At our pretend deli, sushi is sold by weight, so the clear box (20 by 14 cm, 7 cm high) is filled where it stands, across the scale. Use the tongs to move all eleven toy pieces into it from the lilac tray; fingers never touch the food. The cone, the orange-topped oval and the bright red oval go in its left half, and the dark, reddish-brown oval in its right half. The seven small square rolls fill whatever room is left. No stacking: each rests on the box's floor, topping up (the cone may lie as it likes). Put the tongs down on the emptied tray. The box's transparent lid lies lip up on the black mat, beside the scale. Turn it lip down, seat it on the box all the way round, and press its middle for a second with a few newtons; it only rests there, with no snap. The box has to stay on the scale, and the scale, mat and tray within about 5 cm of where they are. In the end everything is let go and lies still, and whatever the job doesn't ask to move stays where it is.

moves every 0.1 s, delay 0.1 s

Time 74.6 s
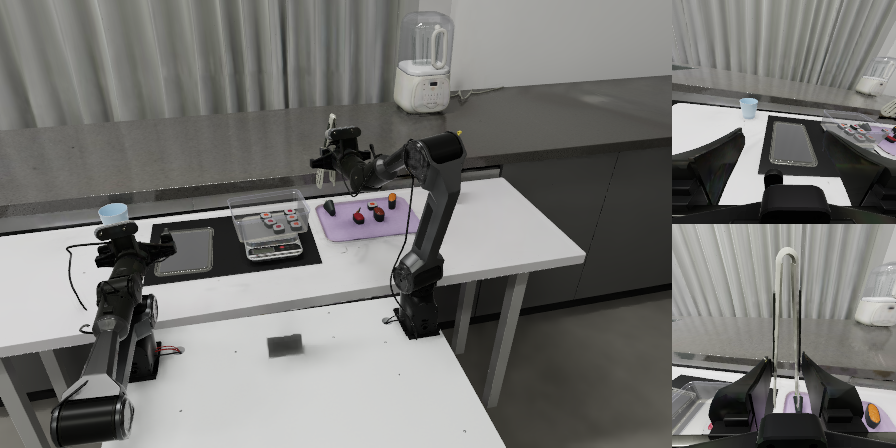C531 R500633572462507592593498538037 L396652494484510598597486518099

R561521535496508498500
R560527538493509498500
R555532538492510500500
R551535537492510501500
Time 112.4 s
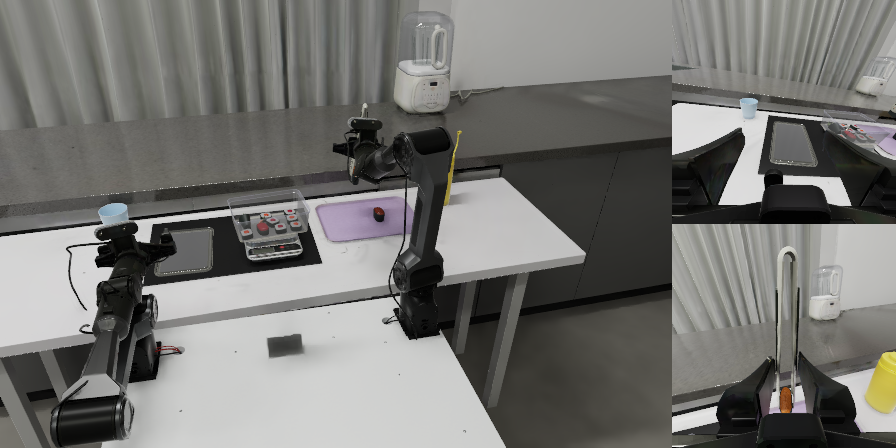C531 R517631586493506600600506506028 L396652494484510598597486518099

R437496471498492500500
R434496473497492500500
R431496474497491500500
R428499474496491499500
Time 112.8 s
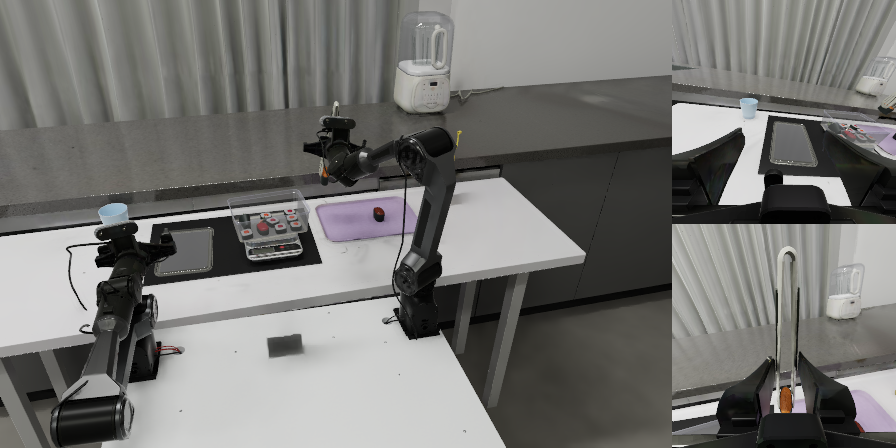C531 R496626575485506599598510514028 L396652494484510598597486518099

R425506475494491498500
R422509476494490496500
R422514476494489495500
R422517476496487494500
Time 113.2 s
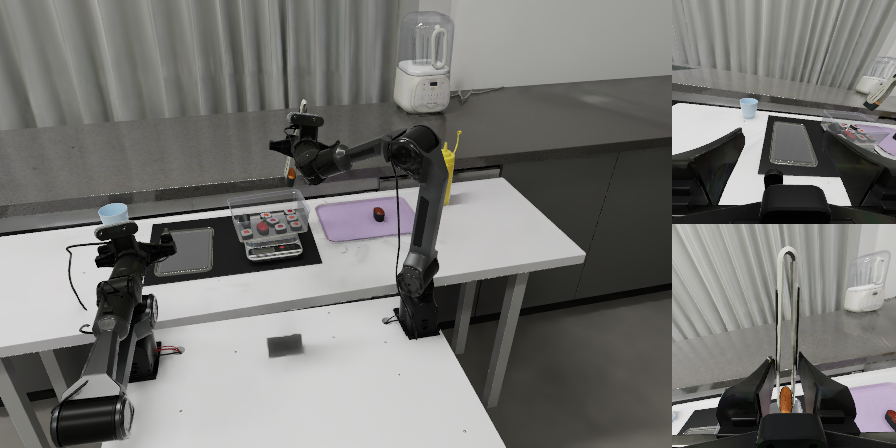C531 R475623567478510597597515520028 L396652494484510598597486518099

R430526480497488492500
R438534484498488490500
R453540492498490489500
R464542497498492488500
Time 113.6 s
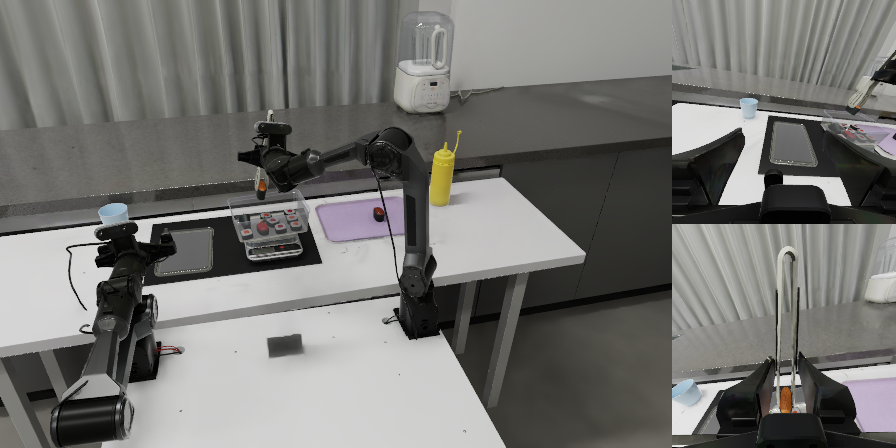C531 R456630561472516595596513526028 L396652494484510598597486518099

R474534499499493490500
R479526499499493492500
R484516498501493494500
R485509497501493495500
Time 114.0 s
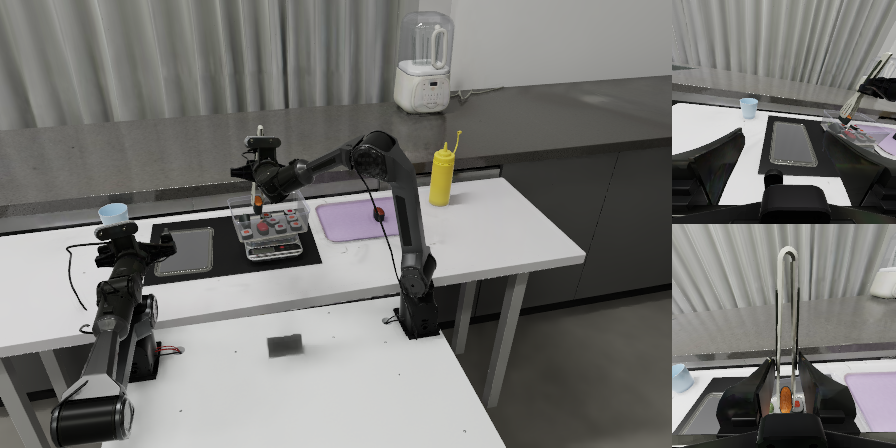C531 R452639561473521594596507527028 L396652494484510598597486518099

R486506497501493496500
R486506497501493496500
R486506497501493496500
R486506497501493496500
R488505497501494497500
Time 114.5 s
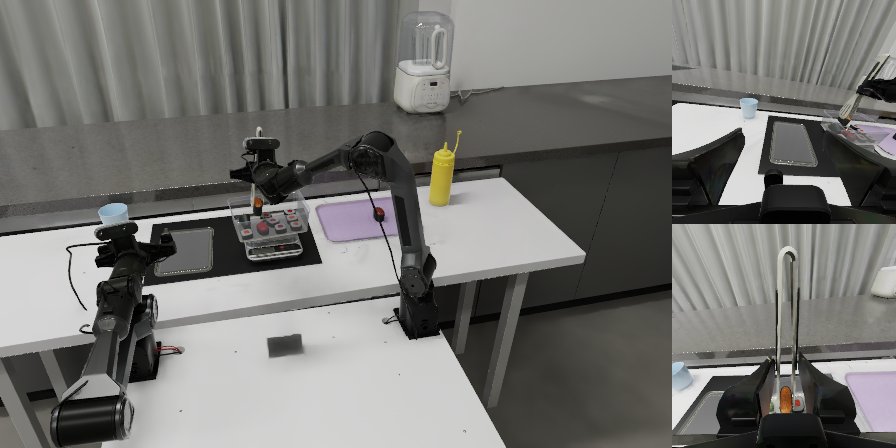C531 R451641561472522593596506528028 L396652494484510598597486518099

R491502498501495498500
R496501498501497499500
R499500499
hold
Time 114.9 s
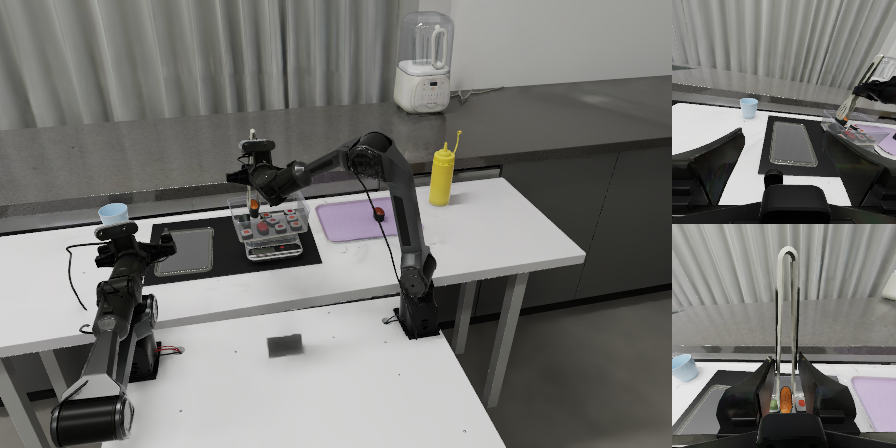C531 R448641561467521592594503533028 L396652494484510598597486518099

R502501500
R502501500
hold
hold
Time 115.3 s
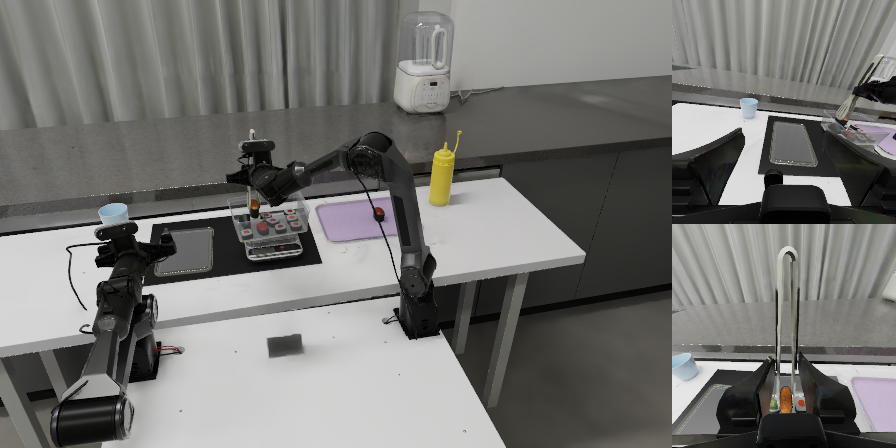C531 R448642560467521592594503533028 L396652494484510598597486518099

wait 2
R501502502500501500500
R501504503
R499512504499501498500
R496521505498501496500
R497518504499501496500
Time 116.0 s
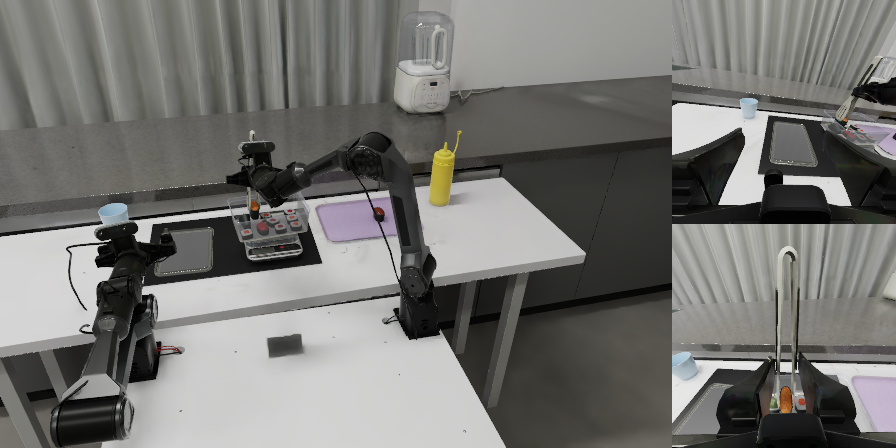C531 R448643560467522592594502533028 L396652494484510598597486518099

R499510504
R500501503500501499514
R501498503500501500508
R501498503
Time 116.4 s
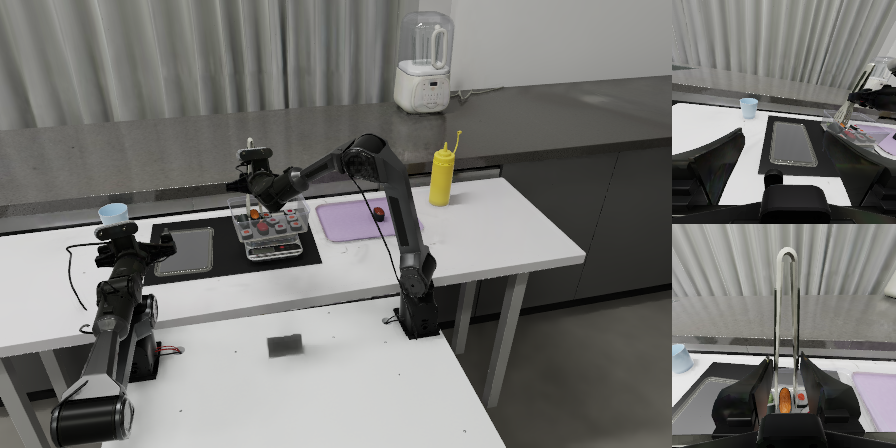C531 R447647561468524592594500533036 L396652494484510598597486518099

R501498503
R501499503
R501500502
hold
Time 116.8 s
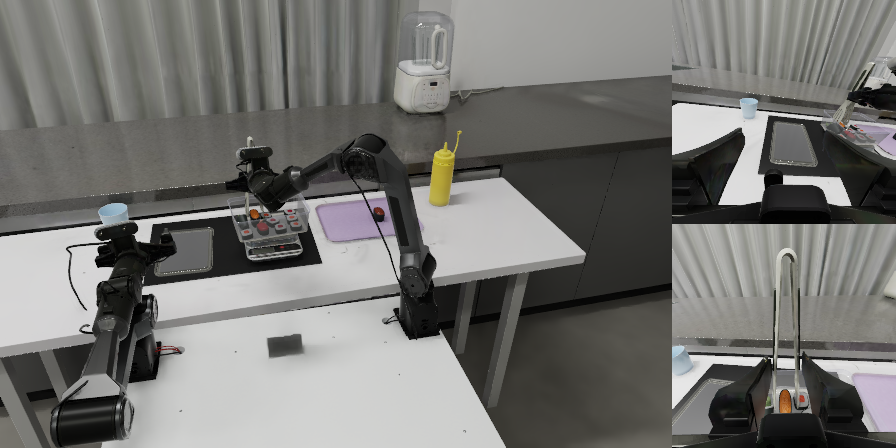C531 R447647561468524592594500533037 L396652494484510598597486518099

R502495500501501501500
R503489499501501502500
R514476499503501505500
R525463498504501507500
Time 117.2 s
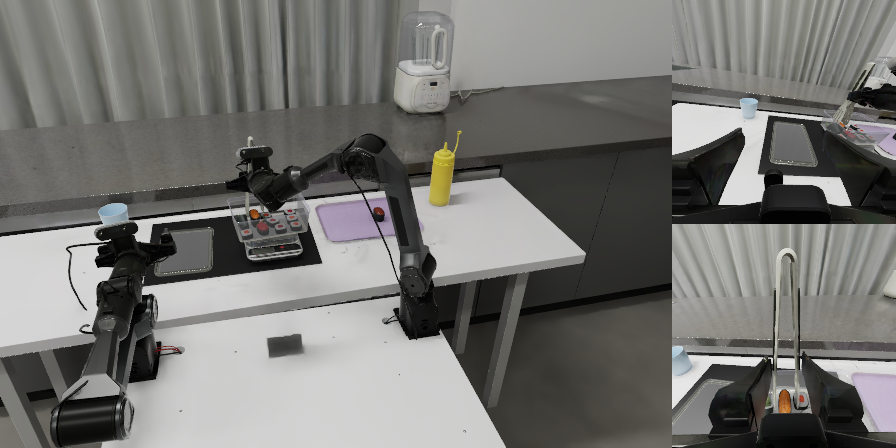C531 R447647561468524592595500532037 L396652494484510598597486518099

R545461499507500506500
R559468500510499504500
R568482500512496501500
R570493500512494499500
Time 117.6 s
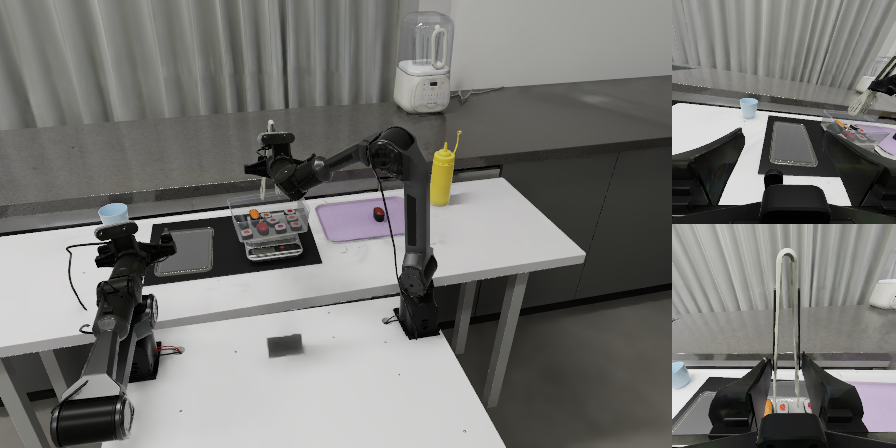C531 R463634562468515594595503532037 L396652494484510598597486518099

R570501500511494499500
R569505502509495499500
R568509505507498499500
R568511507505500499500
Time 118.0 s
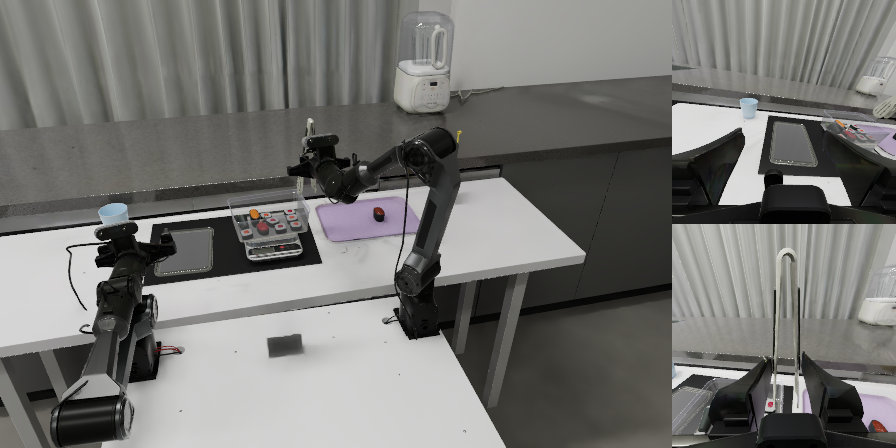C531 R488634563463505593593498537037 L396652494484510598597486518099

R569514510502503499500
R570515513499506500500
R570519517496509501500
R570523520494511502500
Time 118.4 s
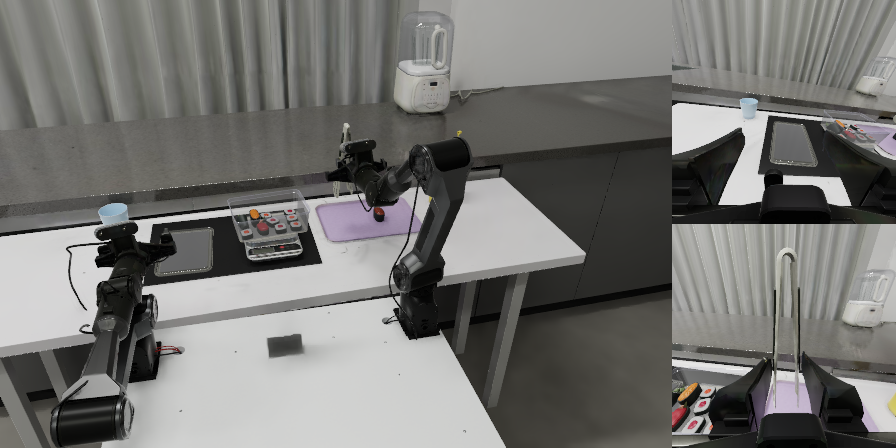C531 R511638566466506594594493534037 L396652494484510598597486518099

R565529522492513503500
R559536523490514503500
R543534520490512504500
R531527516493510505500
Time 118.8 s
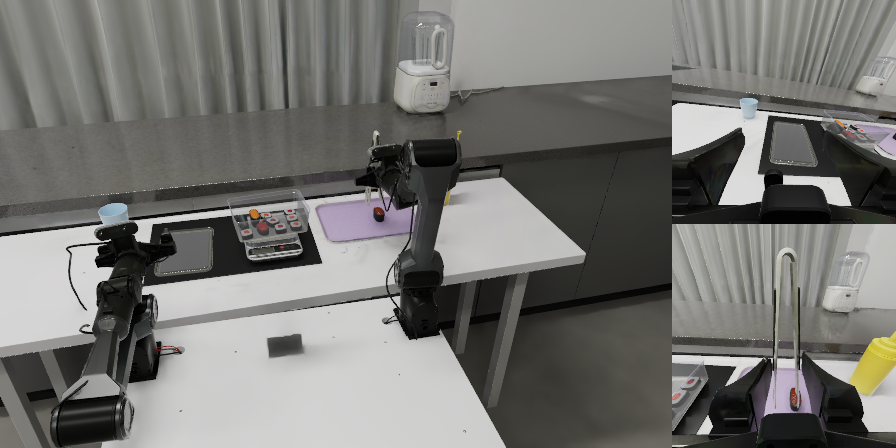C531 R529646571476514596597492525037 L396652494484510598597486518099

R518513512497507506500
R511505508500505506500
R507500506501505506500
R506498506502504506500
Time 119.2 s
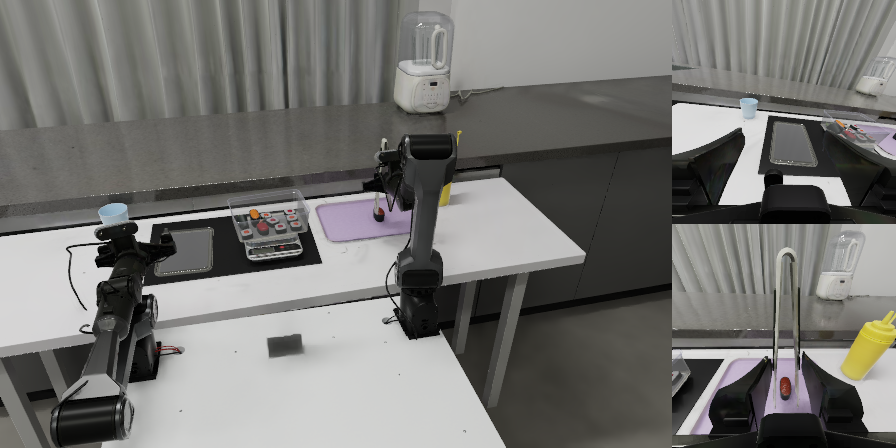C531 R536653573482522596598493520037 L396652494484510598597486518099

R506498506502504506500
R506498506502504506500
R505497504502504506500
R504496503502503504500
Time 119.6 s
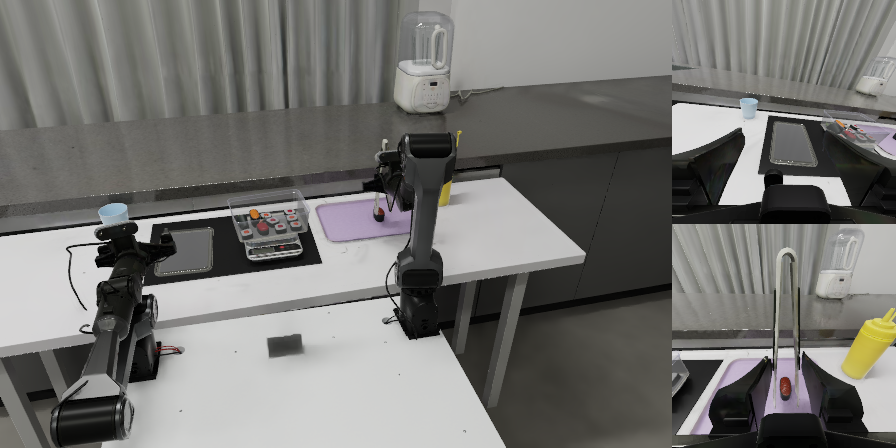C531 R536653574482522596598495519037 L396652494484510598597486518099

R502497502502502503500
hold
hold
hold
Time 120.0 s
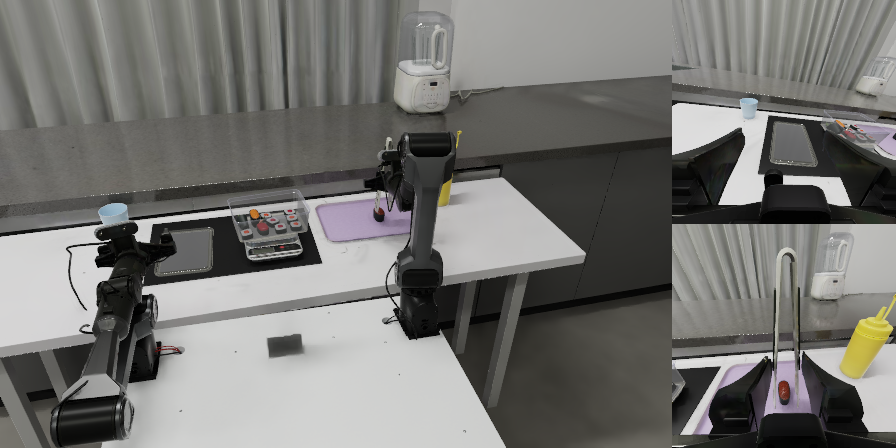C531 R538652575485519597599498516037 L396652494484510598597486518099

hold
hold
hold
hold
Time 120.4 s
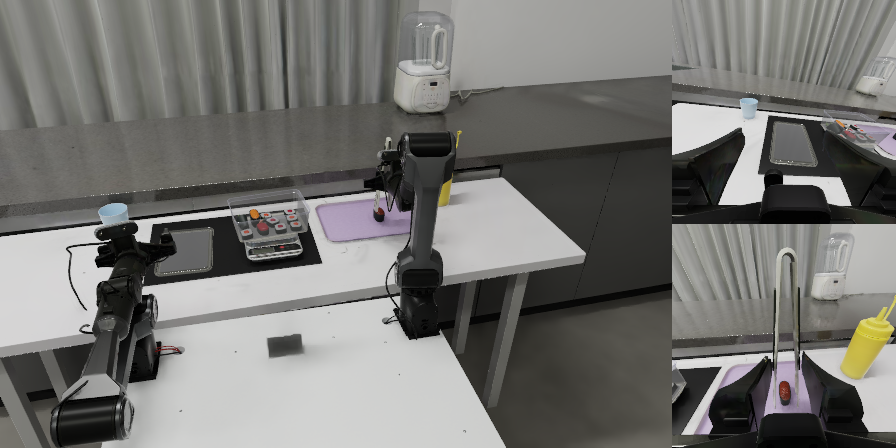C531 R537652575485519597599498516037 L396652494484510598597486518099

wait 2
R499502504
R498503509499499499500
R495504518499498499500
R494504525
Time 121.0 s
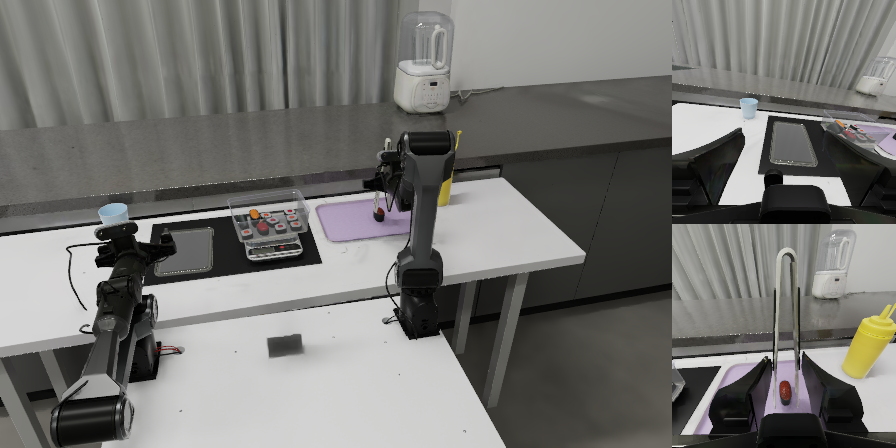C531 R537654576484520597599499516037 L396652494484510598597486518099

R494511524497498500500
R495516520496498499500
R496513512496499499500
R497510506497499499500
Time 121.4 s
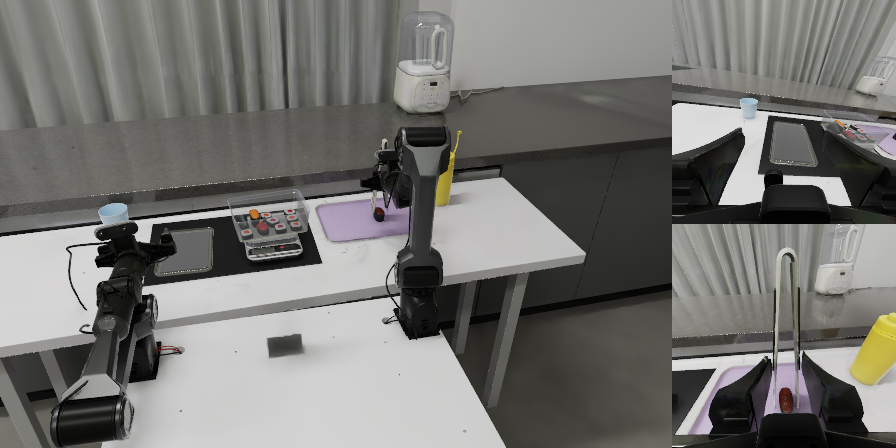C531 R535658584483523596598499517037 L396652494484510598597486518099

R498504502
hold
R499498501
R499497501
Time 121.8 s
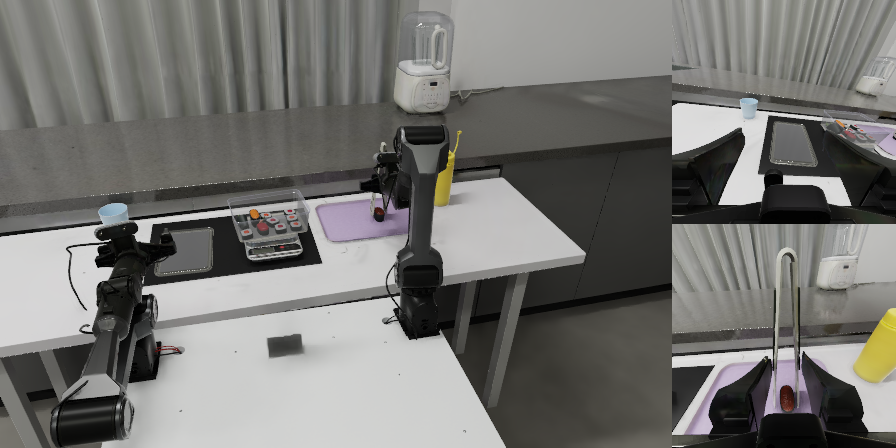C531 R535660585483525595598500518037 L396652494484510598597486518099

R500498500
hold
R500499500500500500488
R500499500500500500488
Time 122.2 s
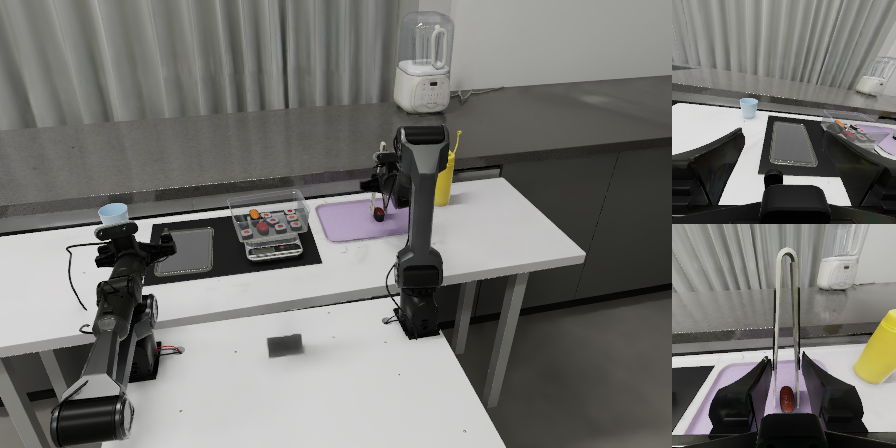C531 R535660585483526595598499518034 L396652494484510598597486518099

R500498500500500500494
hold
hold
hold
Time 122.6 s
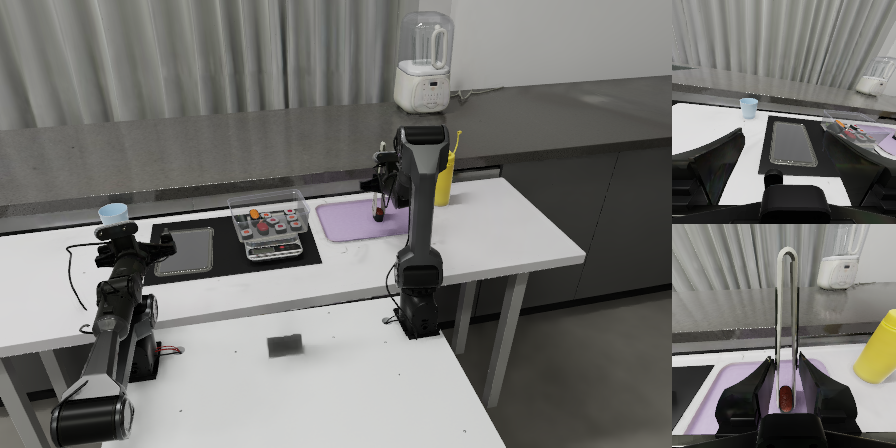C531 R535660585483526595598499518029 L396652494484510598597486518099

R500492498502500500506
R500486496504500500500
R494471490508499501500
R489460484511497501500
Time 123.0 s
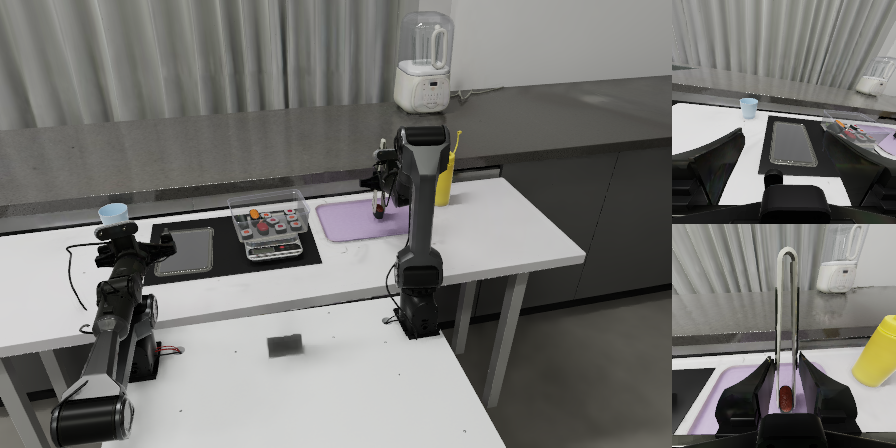C531 R535658585483524595598499518029 L396652494484510598597486518099

R476454477513496501500
R464453474513494502500
R454460473511494503500
R450467474509496504500
